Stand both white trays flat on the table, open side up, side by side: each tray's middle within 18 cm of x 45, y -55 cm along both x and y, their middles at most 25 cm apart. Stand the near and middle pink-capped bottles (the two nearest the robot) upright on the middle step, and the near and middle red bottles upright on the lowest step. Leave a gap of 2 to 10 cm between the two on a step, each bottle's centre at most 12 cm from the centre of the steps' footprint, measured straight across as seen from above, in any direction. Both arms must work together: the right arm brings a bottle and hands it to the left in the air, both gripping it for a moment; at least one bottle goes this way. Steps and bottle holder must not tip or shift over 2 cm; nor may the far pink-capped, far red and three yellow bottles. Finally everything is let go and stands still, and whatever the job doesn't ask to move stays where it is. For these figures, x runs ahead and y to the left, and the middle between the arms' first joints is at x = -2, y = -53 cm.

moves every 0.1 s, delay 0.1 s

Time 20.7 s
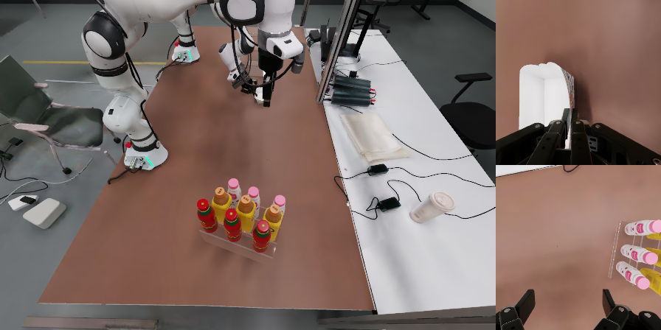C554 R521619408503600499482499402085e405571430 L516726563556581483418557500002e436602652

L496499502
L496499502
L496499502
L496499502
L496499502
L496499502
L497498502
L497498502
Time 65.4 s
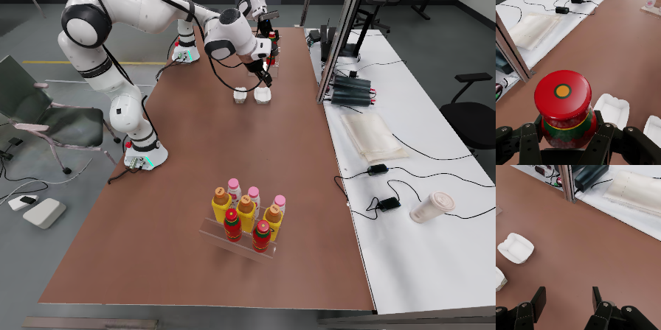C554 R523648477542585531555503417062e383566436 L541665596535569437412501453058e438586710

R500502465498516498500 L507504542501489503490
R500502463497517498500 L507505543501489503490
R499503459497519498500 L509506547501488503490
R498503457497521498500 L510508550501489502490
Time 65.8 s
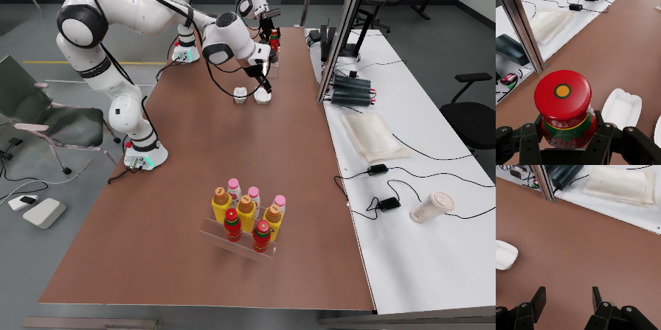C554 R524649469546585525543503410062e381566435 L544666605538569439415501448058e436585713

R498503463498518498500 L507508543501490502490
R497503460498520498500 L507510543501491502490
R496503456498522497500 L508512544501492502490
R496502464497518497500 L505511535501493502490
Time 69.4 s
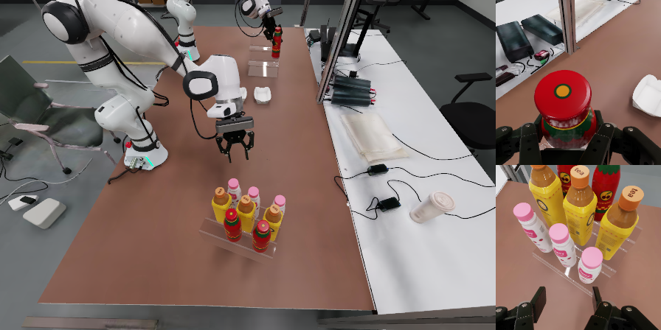C554 R494665375513586450403500476062e378566439 L553673632545571446423500436058e433585722

R499503480498508500500
R500503481497507500500
R501503482497506500500
R502503484497505501500
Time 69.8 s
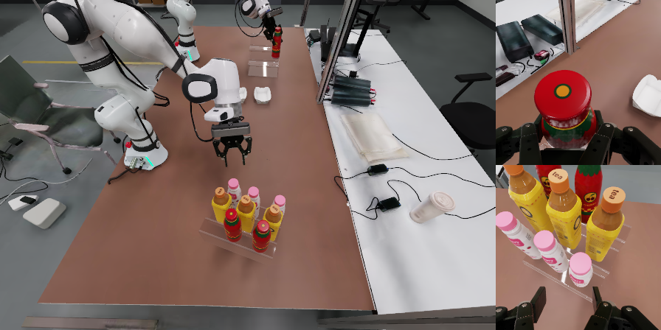C554 R491666371508586450401501485062e379566438 L553673632545571446423500436058e433585722

R502502485497505501500
R502502485498504501500
R502502484498504500500
R503501486498503500500
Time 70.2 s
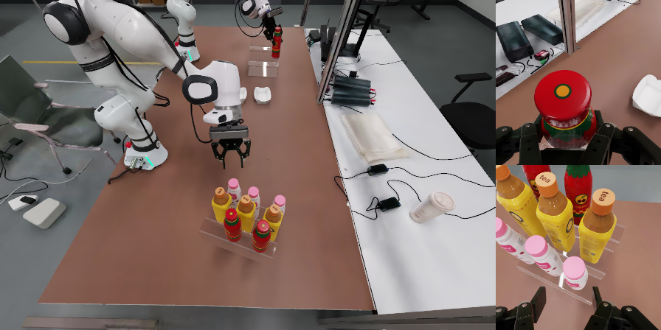C554 R489666369505586449400500490062e380566437 L553673632545571446423500436058e433585722

R505501488497502500500
R506501490
R507500492
R507500492
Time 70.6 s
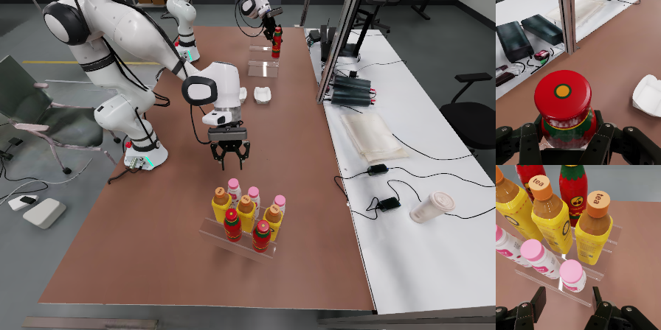C554 R489667367504586449400501493062e380566437 L553673632545571446423500436058e433585722

R507500492
R507500492
R507500492
R506501494
R505502496
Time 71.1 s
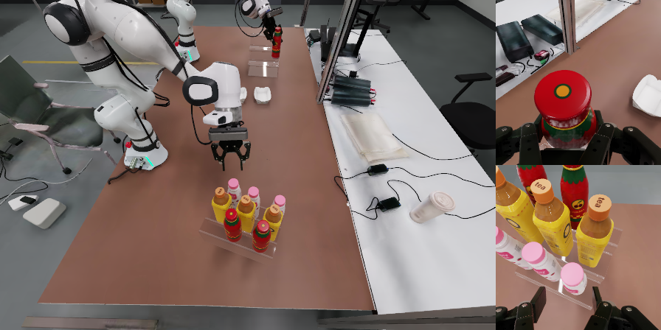C554 R490666366504585447400500493062e381566437 L553673632545571446423500436058e433585722

R503501498
hold
hold
hold
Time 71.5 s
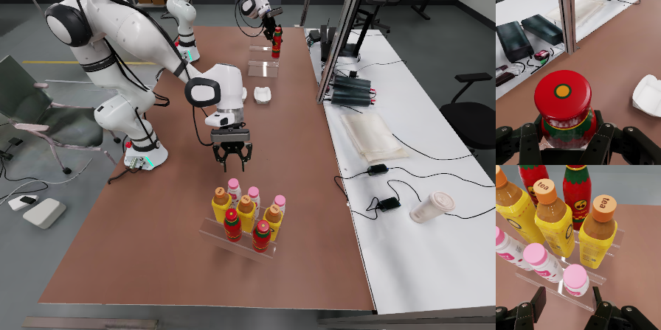C554 R491667366504585447400500493062e383566435 L553673632545571446423500436058e433585722

hold
R498507494 L500507501
R498516488 L500514502
R498525484 L500521503
R499529483 L500525502
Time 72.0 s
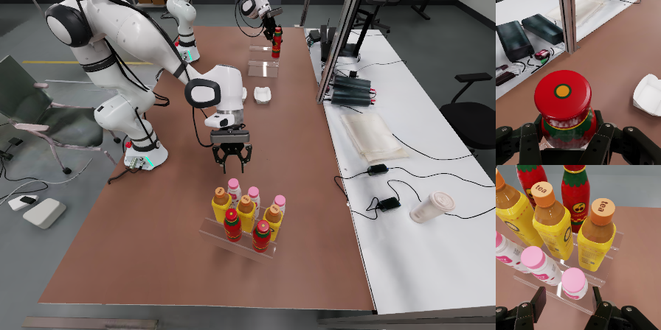C554 R490668363503584446400499493062e383566434 L553674633545571446423500436058e433585722

R500526487 L499522500
R501523489 L499519498
R501518492 L499516497
R501515493 L499514497
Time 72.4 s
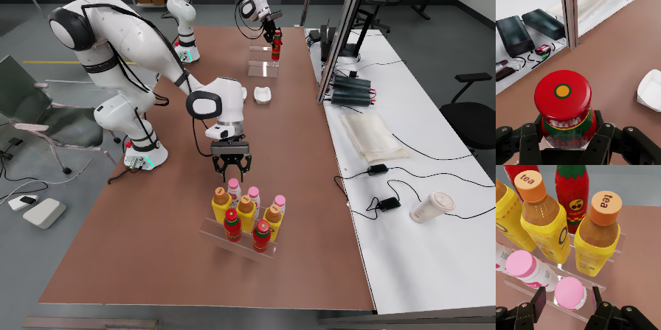C554 R490675358502584446400498494062e388567431 L553679634545571447424500435058e434587722

R501513494 L499513497
R501511495 L499512497
R501508497 L499513497
R501505499 L498514497
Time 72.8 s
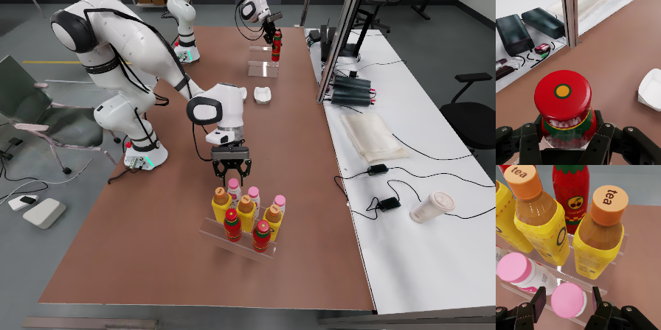C554 R489678356502584446400498494062e389567429 L553681634545571446424500435058e435587722

R501503501 L498516497
R501502501 L498516497
R500502501 L498514497
R499502502 L498512497
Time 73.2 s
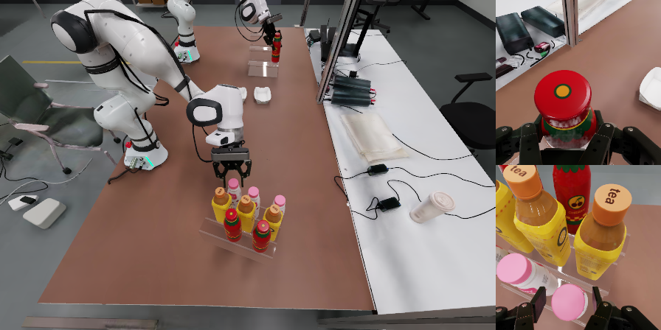C554 R490679356503585447400499493062e390567428 L553683634545571447424500435058e436588721

R499502502 L498509497
R499502502 L498508497
R498502501 L498507497
R498501501 L498507497
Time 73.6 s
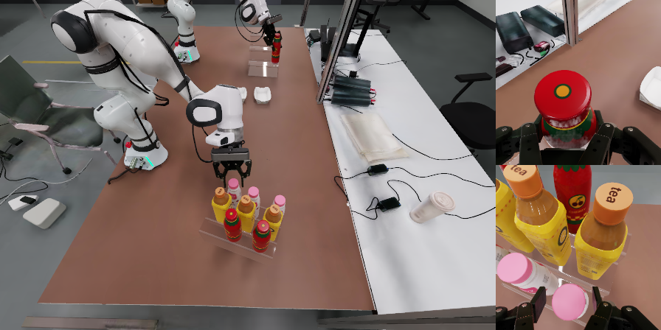C554 R490679356503585447400499493062e390567428 L553684634545571446424500435058e437589722

R498501501 L498507497
R499501501 L498507497
R499501501 L499506498
R499501501 L500503499
R499501501
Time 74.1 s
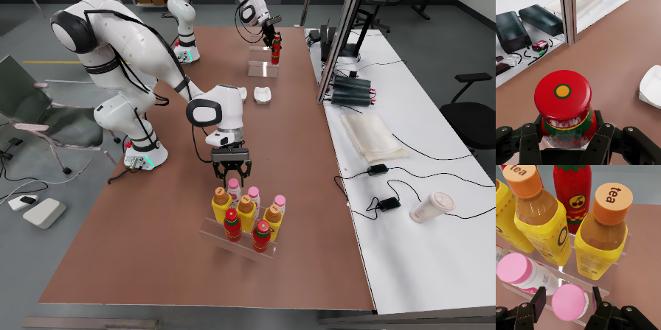C554 R490679356503585447400499493062e390567428 L553685633545571446423500436058e438590722

R499501501
R498501501 L501498501
R498501501 L501498501
R498500501 L501498501
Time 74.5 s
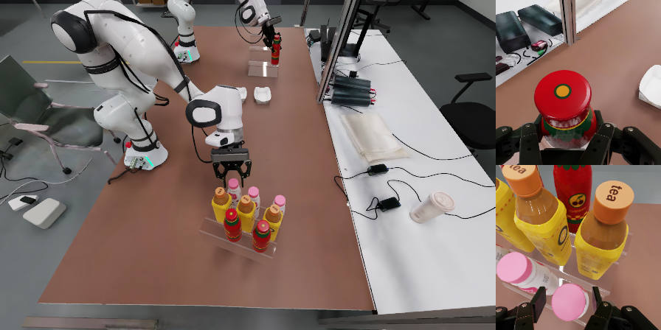C554 R490680356504585447400500493062e390567428 L553686633545571446423500436058e438590722

R499499501 L501498501
R499498501 L501498501
R499498501 L501498501
R499498501 L501498501
R499498501 L501498501
R499498501500500500460 L501499501500499500524
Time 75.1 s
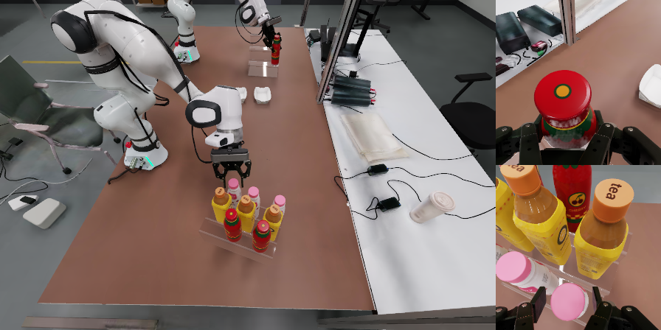C554 R490680356504585447400500492062e390567428 L553686633545571446423500436058e438590722

R499498501500500500460 L500499501500499500524
R499498501500500500460 L500500501500499500524
R499498501500500500460 L498501501500499501516
R499498501500500500460 L496504500
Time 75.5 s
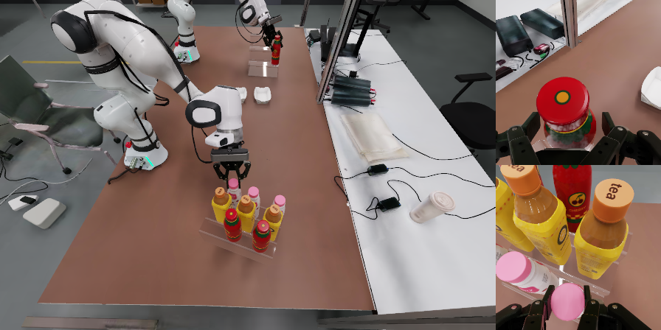C554 R490680356504585447400500492040e390567428 L554684633547570446423501436079e438590722

R499498501500500500460 L495505500
R499498501500500500460 L494505500
R499498501 L494505500
R499498501 L494506500
R499498501 L494506500
R499498501 L494506500
R499498501 L494506500
R499498501 L494506500
R499498501 L494506499
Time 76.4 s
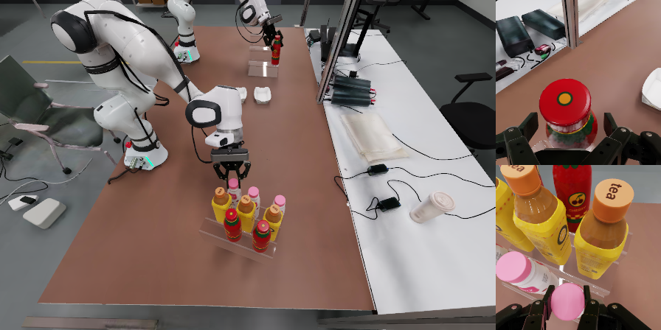C554 R490680356504585447400500492040e390567428 L554684633547570446424501435081e438590722

R499498501 L494506499
L494505500
R501487504 L489498505
R503476507 L485490511
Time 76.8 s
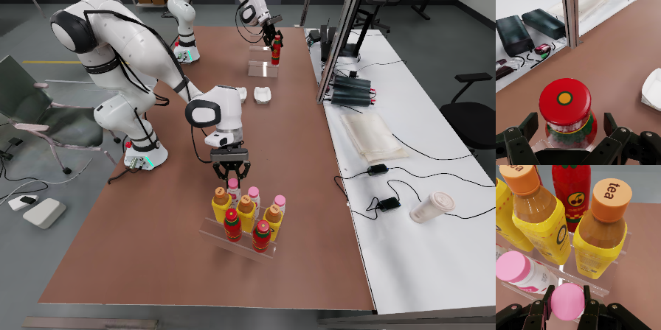C554 R489680356504585447400500492040e389567429 L554684633547570446424500435081e438590723

R505463512 L480483517
R507453517 L477480522
R507458516 L478485521503501501500
R510453521 L473481525504501501500
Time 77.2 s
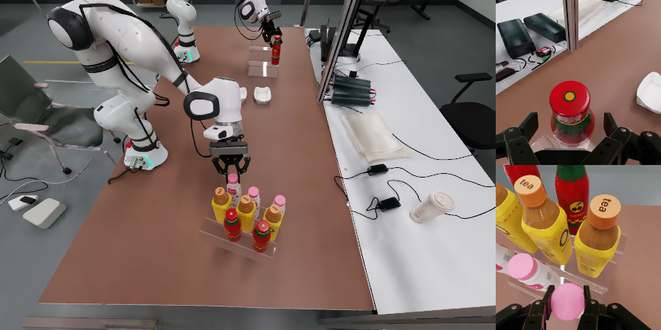C554 R490674358504585447400501493040e386566431 L552679635547568444424499435081e435589726

R512451525 L469475528504501501500
R511463520 L470475527504502501500
R510474514 L474481525505501501500
R507487507 L479490520505501501500
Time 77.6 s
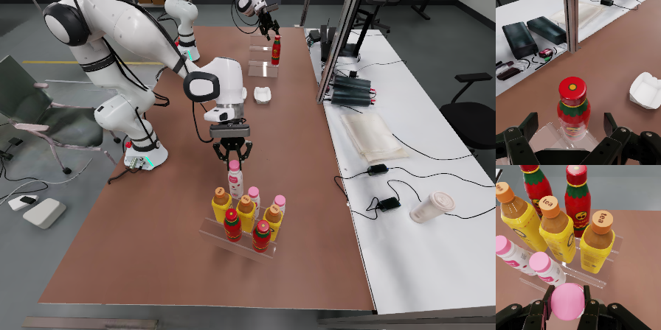C554 R491660365505584446400501493040e381566436 L546670642546568444424498435081e425585732

R506495502502499502490 L483495513504501500500
R505498501503499502490 L486497508504502500500
R506498501503499502490 L488497507504502500500
R506497501502499502490 L489496508504501500500
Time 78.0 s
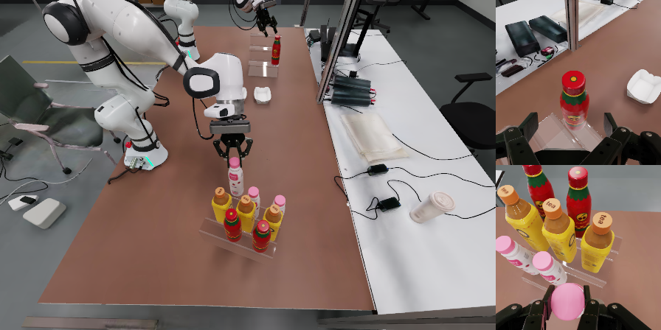C554 R491659366505584446400501493040e380566437 L543667646546569444424498435081e419583735

R506497500 L490495509504501499500
R507497500 L490496510504501499500
R507497500 L492499508504501500500
R507497500 L493501507504501500500
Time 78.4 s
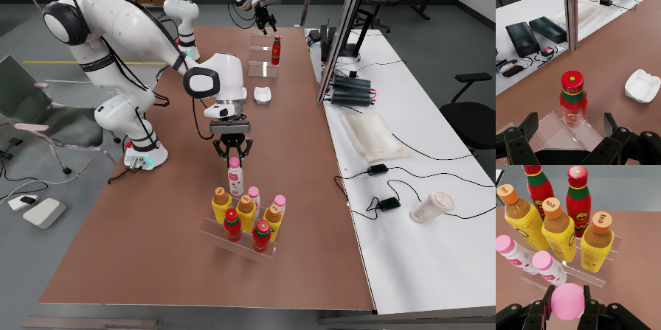C554 R491659366504584446400501493040e380566437 L541664647546569444424498435081e417582736

R507497500 L495502505504501500500
R507497500 L495502504504501499500
R507497501 L496502503504501499500
R507499501 L496502503504501499500
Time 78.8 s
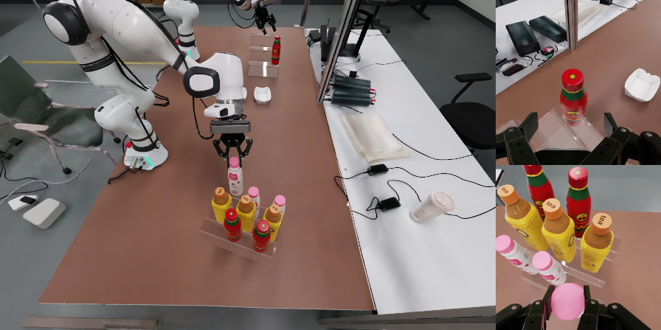C554 R491658365504584446400500493040e380566437 L541664648546569444424498435081e416582736

R506501501 L496501504504501499500
R505503501 L496501504504501499500
R504503501 L497501504504501499500
R504503501 L497501504504501499500
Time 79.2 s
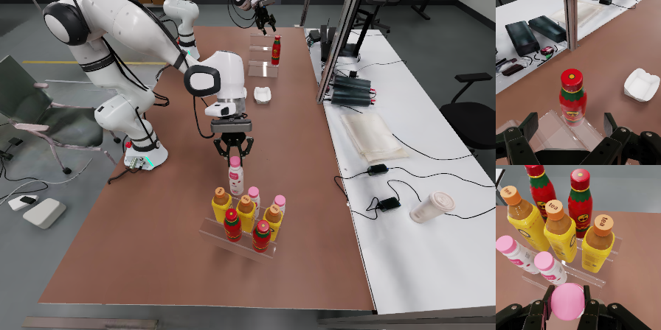C554 R492657366504584446400500492040e380566437 L541664648546569444424498435081e416582736

R504502500 L497501504504501499500
R503502500 L497501505504501499500
R503501500 L497501505504501499500
R503501500 L497502504503501499500
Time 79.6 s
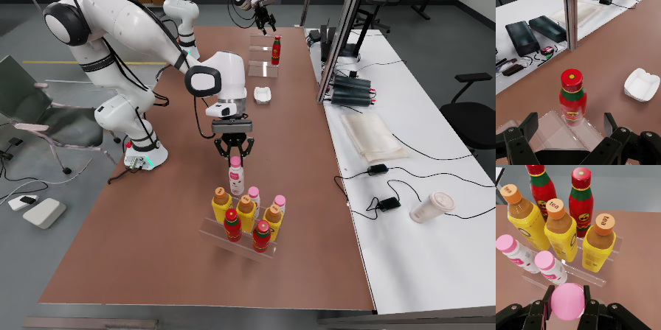C554 R492658366504584447400500492040e381566437 L541664648546569444424498435081e416582736

R502501500 L497502504503501500500
R502501500 L497502503
R502501500 L497502503
R502501500 L497501503
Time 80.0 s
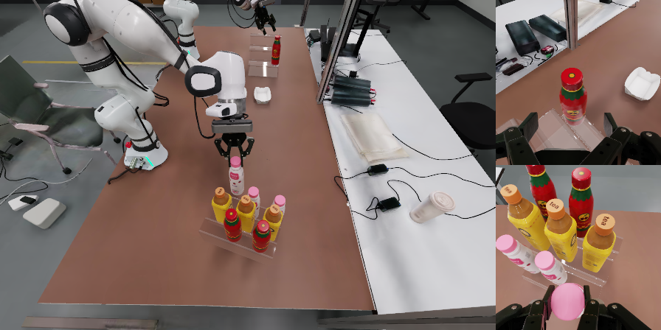C554 R492658366504584447400500492040e381566436 L540665648545570445424498435081e416581736

R502501500 L498501503
R502501500 L498501503
R502501500 L498501503
L498501503
L498501503
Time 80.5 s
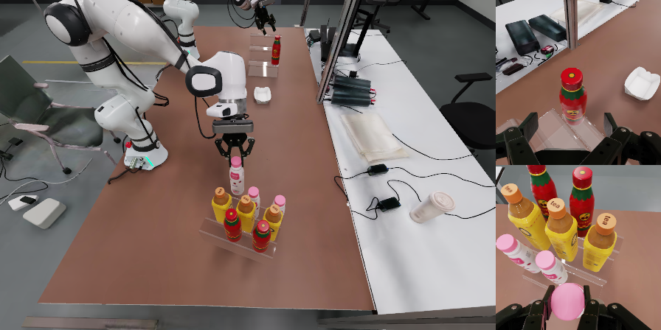C554 R493658366504585447400499492040e381566436 L540665648545570445424498435081e416581736

L498501503
L498500502
hold
hold
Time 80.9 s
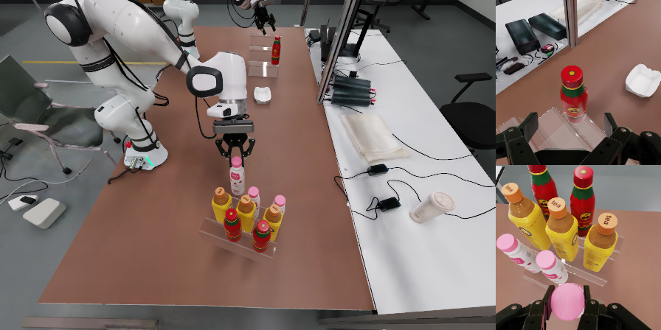C554 R493658366504585447400499492040e382566436 L540665649545571446423500436081e415581735

hold
hold
hold
hold
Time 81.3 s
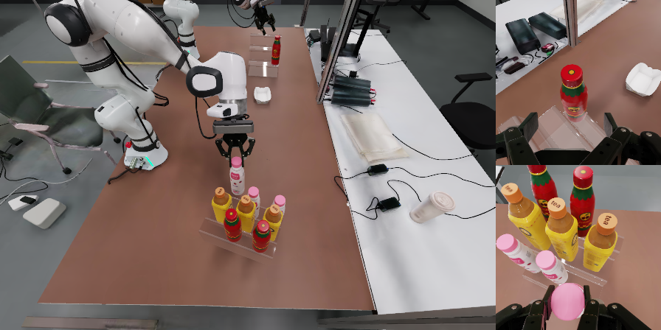C554 R493658366504585447400499492040e382566436 L540665649545571447423501436081e415580735

R508499512500494499490 L495496492499501500500
R516497524500487499490 L490492485499502500500
R523496535500481499490 L484488478500504500500
R526494541500478499490 L480485474500504500500
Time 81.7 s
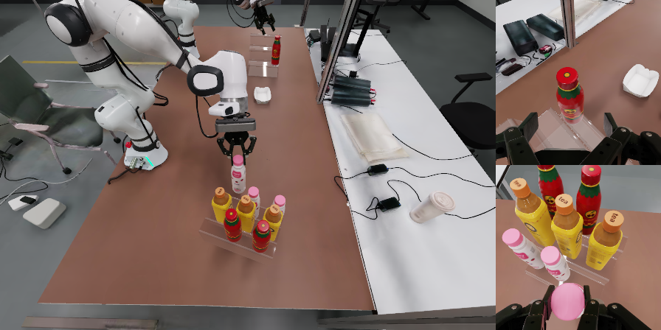C554 R496658369506585448401499486040e382566436 L538664646545571445422500437081e414580735

R520495535500481498490 L483487480
R518494535500481498490 L483487480500502500500
R517493536499480498490 L483487479500502501500
R512494531499483498490 L486488482
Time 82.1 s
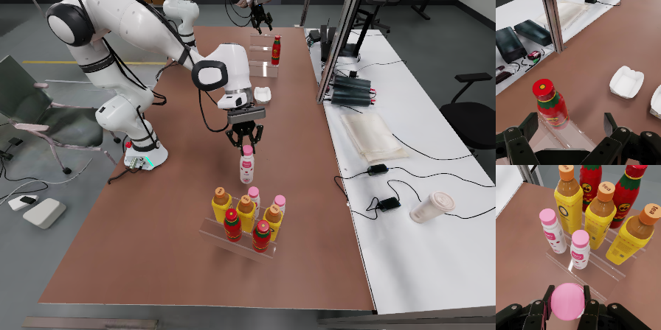C554 R503657379515586451405499468040e382566436 L533660639542571443419501441081e412578734

R511494535499481498490 L486486479499501501500
R512494538499479498490 L485485477499501501500
R508495532499482498490 L488487480
R509494535499481497490 L488486477499501501500
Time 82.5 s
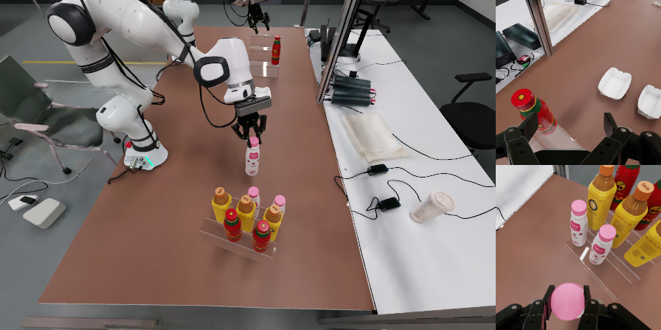C554 R510656390525586455414498448040e381566437 L526657631539571441416501446081e410577733

R510494538499480497490 L489485475499501501500
R507494532500483497490 L492486479
R507494535500482498490 L492486474499501500500
R508493537500480498490 L492486470499502500500
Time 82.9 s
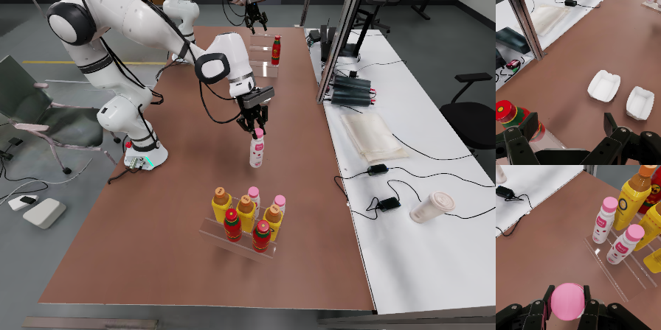C554 R515655401533586461425499433040e380566438 L521654624536571440414501449081e410576732

R506494530499483497490 L495488474
R506494533499481497490 L495488469498503501500
R506494537500480497490 L496487465498503501500
R503494530500483497490 L500486470498502500500
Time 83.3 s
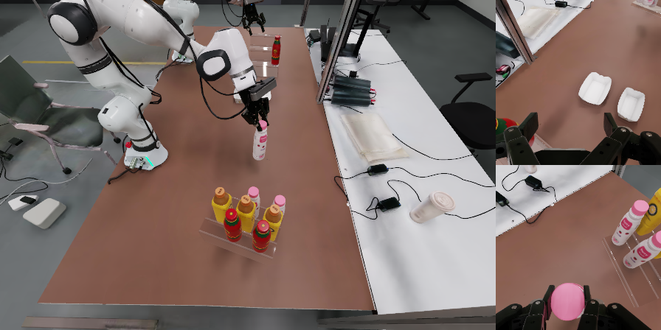C554 R519654411540586468440499420040e379566438 L517653617533572439411501454081e411575729

R504493533500482497490 L502486467498503500500
R504492536500480497490 L504487465498503500500
R502493530500483497490 L508489471
R503493533500482497490 L508490467498503500500
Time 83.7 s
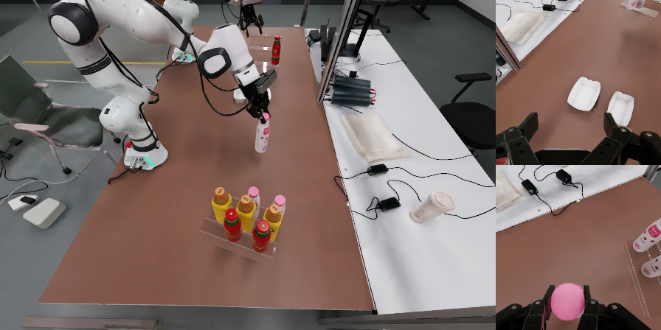C554 R522652422545586477456499410040e379566438 L513652607529572436409501459081e414576727

R503493537500480497490 L509492464499504500500
R502494530500484496490 L510492470499503500500
R502493533500483496490 L510493467499504500500
R503493537500480496490 L511495464499505500500
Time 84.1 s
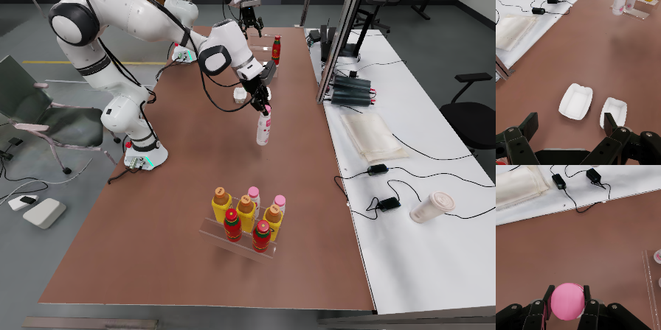C554 R524651433549586486474499403040e378566437 L511652598525571435407500464081e418576723

R502494529500484497490 L512495471499504500500
R502494533501483497490 L511497467499505499500
R503493536501481497490 L510498464499506499500
R504493529501484497490 L510498471499505500500
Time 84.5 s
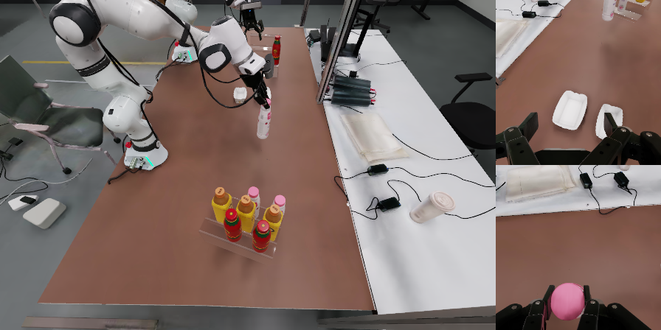C554 R524650444550586496493500400040e378566437 L511652589522571433405500469081e424577718

R505492533500483496490 L509499467499505500500
R506492537500481497490 L508500464499506500500
R506493530501485497490 L509501470499505501500
R506493534501483497490 L507502466499506501500
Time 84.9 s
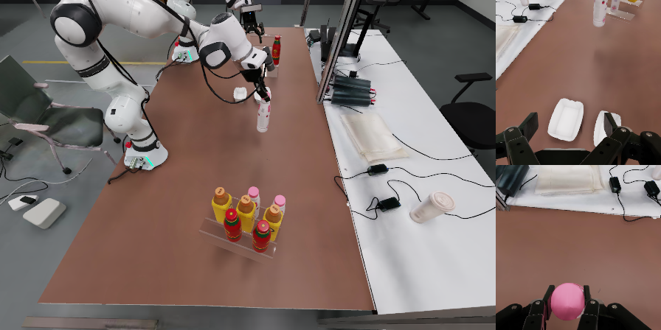C554 R524649454550586506512500401040e378566436 L511653579519571433403501474081e428579712

R506494537501481498490 L507504463498507501500
R506496530500485498490 L507504469498506502500
R505497534500484499490 L506506465498507502500
R504497537500482499490 L505509462498508503500
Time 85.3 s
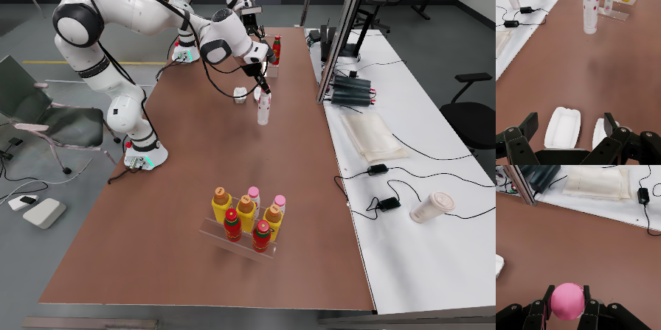C554 R524647465550585516531500405040e379566436 L510652571516572433402503479081e431580706

R504497531501485499490 L506510467497507503500
R504496534501483499490 L506512463497508503500
R503495537501481499490 L505514461497509503500
R503496530501485499490 L506515467498508503500
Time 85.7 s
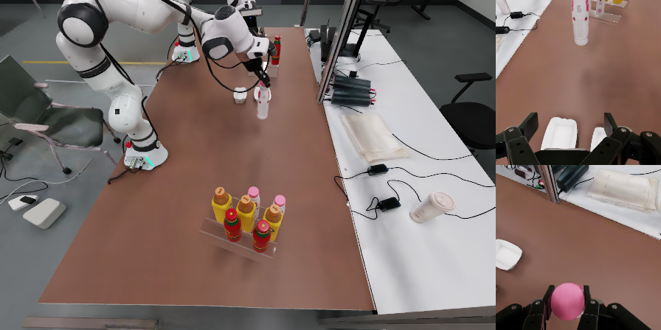C554 R523646476546585525548500412040e381566436 L509652562512572431401503485081e435582701

R502496534501484499490 L506517463498508503500
R501496537500482500490 L506519461499508503500
R501497531501485500490 L507520467499507503500
R501496535501484500490 L508521467499507502500
